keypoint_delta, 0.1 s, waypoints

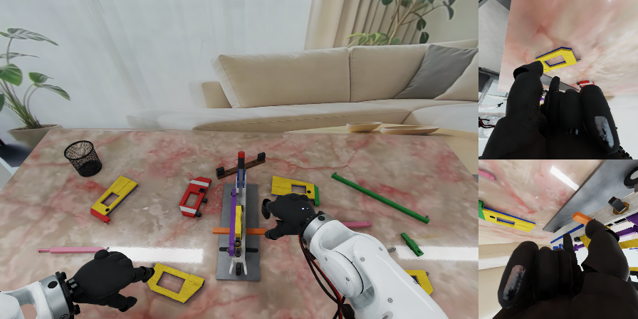R 81 582 324, -66 75 -2, 3 -1 -100, 32, tips -4 -133 192, 7 -169 187, -26 -133 97, -14 -131 88, 7 -125 77. L -214 601 178, 34 93 -10, 32 -2 95, 33, tips -47 129 193, -37 157 187, -41 124 94, -31 126 85, -12 122 85. Camera 689, 1 73 68, 100 -1 0

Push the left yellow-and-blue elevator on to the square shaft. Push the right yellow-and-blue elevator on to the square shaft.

R539503480500499495500499504t500501500i500499500r500500500 L501499500500501503497501495t500500500i500500500r500500500
